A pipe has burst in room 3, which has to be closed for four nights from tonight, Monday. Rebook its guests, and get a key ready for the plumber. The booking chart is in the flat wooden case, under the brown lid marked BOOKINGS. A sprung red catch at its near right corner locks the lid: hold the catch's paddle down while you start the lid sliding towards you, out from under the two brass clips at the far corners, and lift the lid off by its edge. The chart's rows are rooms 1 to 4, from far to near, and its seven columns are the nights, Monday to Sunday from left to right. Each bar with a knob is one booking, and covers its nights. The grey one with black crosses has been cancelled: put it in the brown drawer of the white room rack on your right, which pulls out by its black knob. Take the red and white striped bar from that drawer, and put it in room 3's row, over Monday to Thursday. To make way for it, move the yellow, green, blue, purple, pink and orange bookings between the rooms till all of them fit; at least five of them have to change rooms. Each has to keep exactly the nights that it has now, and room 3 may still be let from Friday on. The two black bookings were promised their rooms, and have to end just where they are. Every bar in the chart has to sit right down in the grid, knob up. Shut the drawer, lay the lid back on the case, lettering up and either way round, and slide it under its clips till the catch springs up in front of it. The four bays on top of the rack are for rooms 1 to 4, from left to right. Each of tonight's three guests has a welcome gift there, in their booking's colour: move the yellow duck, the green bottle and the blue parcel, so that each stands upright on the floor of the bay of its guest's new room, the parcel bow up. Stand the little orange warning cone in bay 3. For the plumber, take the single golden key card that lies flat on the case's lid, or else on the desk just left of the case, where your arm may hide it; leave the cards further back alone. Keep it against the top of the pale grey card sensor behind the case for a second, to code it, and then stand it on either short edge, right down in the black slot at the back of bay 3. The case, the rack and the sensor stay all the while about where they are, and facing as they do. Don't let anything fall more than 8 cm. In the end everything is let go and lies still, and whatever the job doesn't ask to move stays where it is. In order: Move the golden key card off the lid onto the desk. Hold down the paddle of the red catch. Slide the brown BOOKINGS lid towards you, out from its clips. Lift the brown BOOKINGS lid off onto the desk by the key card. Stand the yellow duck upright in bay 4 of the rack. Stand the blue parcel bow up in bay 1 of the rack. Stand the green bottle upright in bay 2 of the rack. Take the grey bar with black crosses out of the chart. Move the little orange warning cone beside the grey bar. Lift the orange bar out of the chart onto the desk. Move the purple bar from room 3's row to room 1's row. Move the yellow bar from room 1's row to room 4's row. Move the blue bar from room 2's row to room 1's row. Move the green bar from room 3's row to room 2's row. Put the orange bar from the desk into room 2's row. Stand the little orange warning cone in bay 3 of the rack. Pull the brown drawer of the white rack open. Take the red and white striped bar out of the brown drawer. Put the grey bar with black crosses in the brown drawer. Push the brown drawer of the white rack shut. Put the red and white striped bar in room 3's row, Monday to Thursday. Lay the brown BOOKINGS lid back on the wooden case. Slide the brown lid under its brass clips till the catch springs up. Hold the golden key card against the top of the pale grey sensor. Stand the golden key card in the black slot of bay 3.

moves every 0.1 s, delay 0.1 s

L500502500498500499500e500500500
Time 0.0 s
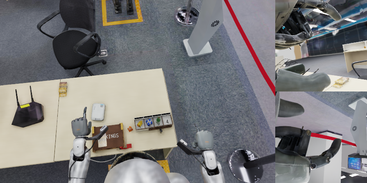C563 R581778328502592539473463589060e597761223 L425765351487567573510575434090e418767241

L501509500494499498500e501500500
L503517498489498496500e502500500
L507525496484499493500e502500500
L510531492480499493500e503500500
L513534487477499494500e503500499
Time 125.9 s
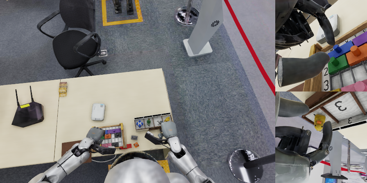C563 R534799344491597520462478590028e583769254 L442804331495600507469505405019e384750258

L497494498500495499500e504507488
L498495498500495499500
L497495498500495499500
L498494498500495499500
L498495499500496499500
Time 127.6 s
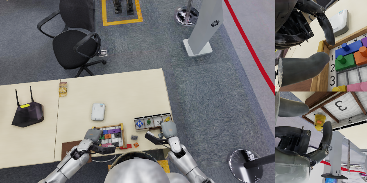C563 R533799344491598520461478589028e582769254 L440801329496600506480505402019e386753252

R435509471493484495500e483501510
R423507461493481493500e478500513
R426504458495480491500e477499514
R441501463498482492500e480499512
R465499478500489495500e487499508
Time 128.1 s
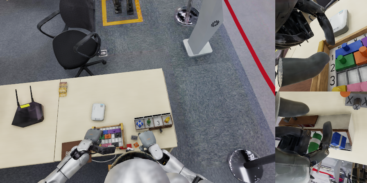C563 R500804325499600507433494574028e574769258 L440801329496600506480505402019e386753252

R487498493500496498500e494499504
R498499500
hold
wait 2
R499509501
R499520500
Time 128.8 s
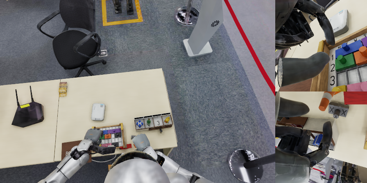C563 R494805321502600507428496570028e571769260 L440801329496600506480505402019e386753252

R499519500
R498512501
R498504503500500500492
R498501504500500500492
R499500503500500500486
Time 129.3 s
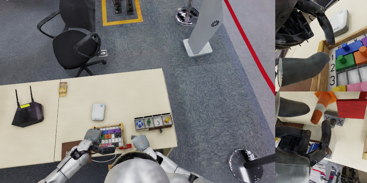C563 R494811322502600507428497570023e569769261 L440801329496600506480505402019e386753252

R499500501500500500488
hold
hold
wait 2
R501477501
R502455502
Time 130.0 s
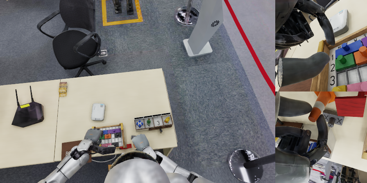C563 R493810322503600506428497570011e570769262 L440801329496600506480505402019e386753252

R514453514
R525462523
R529475527
R527485526
R527490525
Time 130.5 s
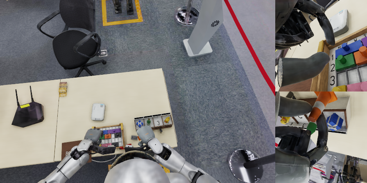C563 R502791331501600506428497570011e577768266 L440801329496600506480505402019e386753252

R526489525
R526489525e512496509
R527489526e512495509
R525490524
R526490525
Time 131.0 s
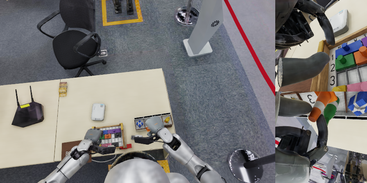C563 R515786343501600506428496569011e584765271 L440801329496600506480505402019e386753252

R527490525
R527500525
R526510525
R523512521
R513515511
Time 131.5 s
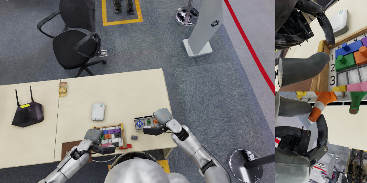C563 R527786355502600507428497569011e590762277 L440801329496600506480505402019e386753252

R505519504
R501520500
R500517499
R499513499
R499511499
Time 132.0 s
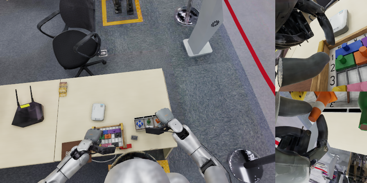C563 R530794357502600507428497570011e589761277 L440801329496600506480505402019e386753252

R499508499
R500507499
R500505499
R500505499
R499505499
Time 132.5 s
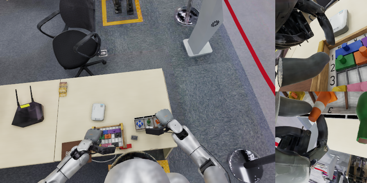C563 R530798358502600507428497570010e588762277 L440801329496600506480505402019e386753252

R499506499
R499505499
R499503499
R499501499
hold
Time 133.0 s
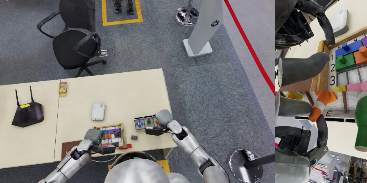C563 R530800357502600507428497570010e588762277 L440801329496600506480505402019e386753252

hold
R500501499500500500515
R500501499500500500515
R500500499500500500508
hold
hold
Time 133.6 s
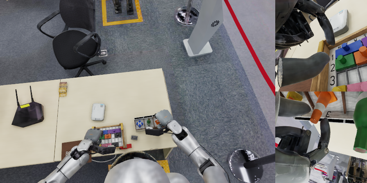C563 R530800357502600507428497570020e588762277 L440801329496600506480505402019e386753252

hold
R501495498
R502490495
R505486490502504502500
R507484486503508503500
R507494478502511505511
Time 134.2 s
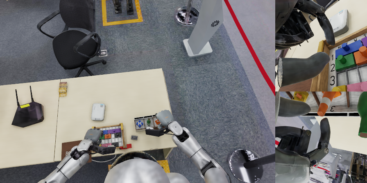C563 R531794355501600510431493573020e590763273 L440801329496600506480505402019e386753252

R508502474503513506511
R508508472503514506506
R507509473503514507500
R505512476503513507500
R504515479502513506500
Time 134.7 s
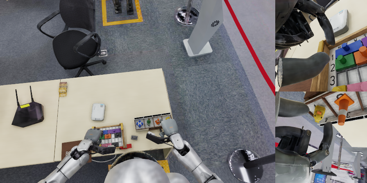C563 R535794344493598519453480586030e590767258 L440801329496600506480505402019e386753252

R502519486500508503500e485505478
R500519492e488503487
R498516494
R500512497
R501510498
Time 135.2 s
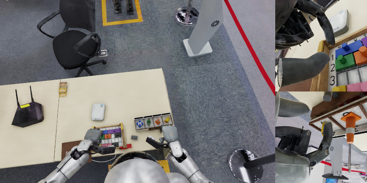C563 R536802339491597521462478590030e585769250 L440801329496600506480505402019e386753252

R500508499
R500507499
R499506499
R499505499
R499505499
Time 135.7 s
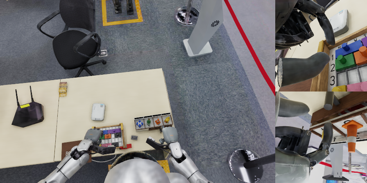C563 R536806338492598520462478590030e585769250 L440801329496600506480505402019e386753252

R500505499
R500503500
hold
hold
hold
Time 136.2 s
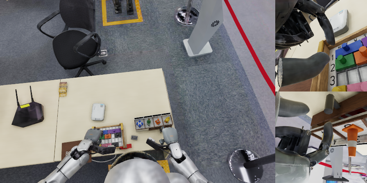C563 R536808338492598520462478590030e584769250 L440801329496600506480505402019e386753252

R498501503
R498504505
R498508504
R499512503
R499513501
R499512501
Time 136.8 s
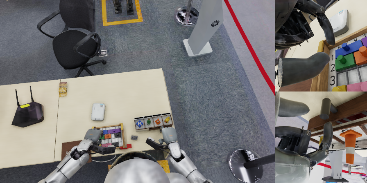C563 R536812339491598520462478590030e582769252 L440801329496600506480505402019e386753252

R500508497
R500504495
R502502485
R504501478
R505502476
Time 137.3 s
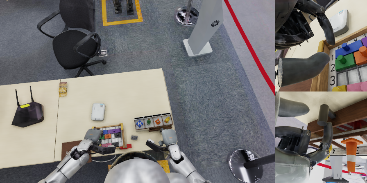C563 R536814336491597521462477590030e582769250 L440801329496600506480505402019e386753252

R504502479
R504502483
R503502489
R502502491
R502500492
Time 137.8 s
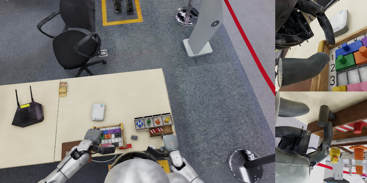C563 R537814328491597521462478590030e585769244 L440801329496600506480505402019e386753252

R502500492
R502501493
R502501493
R501501493
R501500494
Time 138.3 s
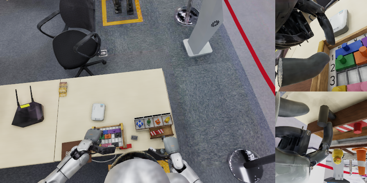C563 R538814325491597520462478590030e586768241 L440801329496600506480505402019e386753252

R501500494
R501500496
R501501498
hold
hold
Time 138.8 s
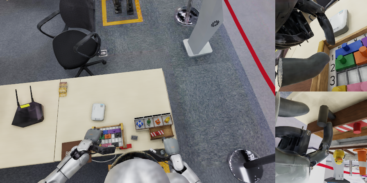C563 R538814323491597520462478590030e587768240 L440801329496600506480505402019e386753252

R501492500
R501483501
R501475502500500501494
R502471501500500500494
R502482500
R502496499
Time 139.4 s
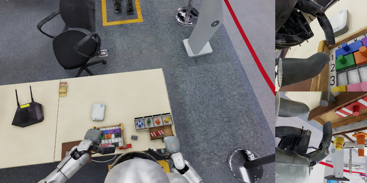C563 R538804324491597520462478590028e590767238 L440801329496600506480505402019e386753252

hold
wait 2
R496501504500496498500e501501507
R484504514500485493500e502502525
R474506526500473487500e504501546
R477506535500468483500e505498560
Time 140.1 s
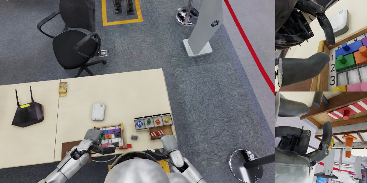C563 R533806325495598517446483582028e591767244 L440801329496600506480505402020e386753252

R487505538499470481500e506492563
R499503536498476482500e505489555
R505498528499486487500e504490537
R504496515501496495500e502495516
R501498505
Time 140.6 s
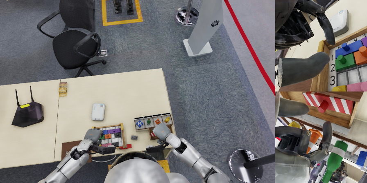C563 R528809338515598514415505553028e593764267 L440801329496600506480505402020e386753252

hold
hold
hold
R500507500
R501516500
R500516500
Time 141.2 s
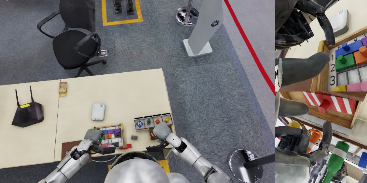C563 R529811339515598515415505553028e593764268 L440801329496600506480505402020e386753252

R498511501e501495513
R496504503500499500492e504494515
R503498510501500499492
R501499505500500499486
R499500501500500500489
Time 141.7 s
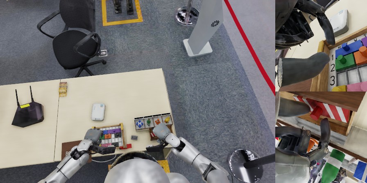C563 R528815340515598515415505552018e592763272 L440801329496600506480505402020e386753252

hold
hold
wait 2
R500493499
R500486499
R493472496
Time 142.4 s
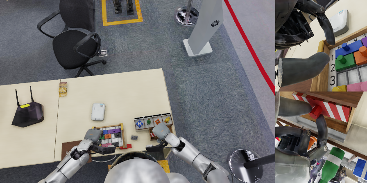C563 R528813340515598515415505552011e593763272 L440801329496600506480505402020e386753252

R486461491e512494504
R477476485e502498504
R475495486
R469504482
R479502487
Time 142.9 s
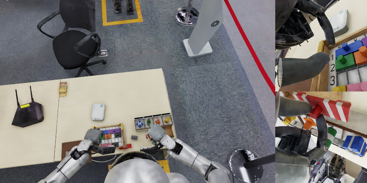C563 R518804334515598515415505553011e593763272 L440801329496600506480505402020e386753252

R480504487
R475506484
R469507480e482504501
R479503487e489501504
R488506497
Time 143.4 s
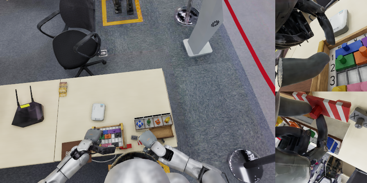C563 R506807325515598514415506552011e585765271 L440801329496600506480505402020e386753252

R491513496
R491515494
R492512495
R493509496
R494507497
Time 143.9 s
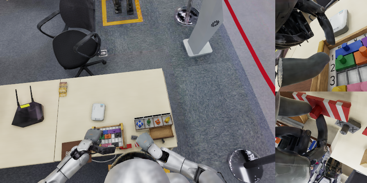C563 R502813324515598515415505552011e580766271 L440801329496600506480505402020e386753252

R495506497
R496505497
R498503498e499499504
R499503499e500498505
R501503504
